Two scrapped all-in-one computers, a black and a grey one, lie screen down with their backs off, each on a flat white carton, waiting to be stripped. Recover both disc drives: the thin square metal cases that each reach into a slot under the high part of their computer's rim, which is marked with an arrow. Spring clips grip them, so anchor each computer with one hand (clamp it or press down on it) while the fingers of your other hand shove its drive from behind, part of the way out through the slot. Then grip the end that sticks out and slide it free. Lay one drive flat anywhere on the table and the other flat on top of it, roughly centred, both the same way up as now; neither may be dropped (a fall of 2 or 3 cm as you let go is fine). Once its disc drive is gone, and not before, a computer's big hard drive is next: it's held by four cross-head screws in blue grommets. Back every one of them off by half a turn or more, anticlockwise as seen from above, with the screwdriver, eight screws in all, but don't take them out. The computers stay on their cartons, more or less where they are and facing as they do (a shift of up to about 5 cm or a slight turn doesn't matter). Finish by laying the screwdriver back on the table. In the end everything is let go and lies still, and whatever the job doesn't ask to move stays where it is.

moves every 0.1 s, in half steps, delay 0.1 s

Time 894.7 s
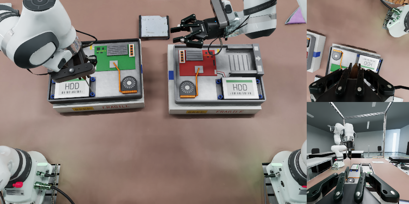C570 R516686383402504483483501598039e629604318 L436698347499600499404499471024e362590262

L500496498
L500496498
L498496498
L498496498
L498496498
L498496498
L498498498
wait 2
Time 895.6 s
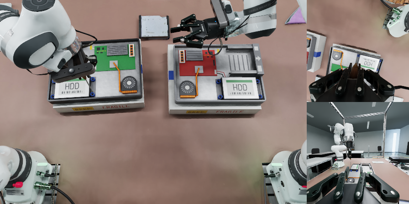C570 R516686383402504483483501598039e629604318 L436697347500600500404499471024e361590262

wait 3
L506504500
L510510498
L510512498
L510514500
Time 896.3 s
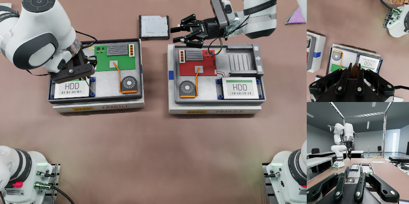C570 R516686383402504483483501598039e629604318 L437698346499600499404499471024e361590262

L508516502
L506516504
L506516504
L506518506
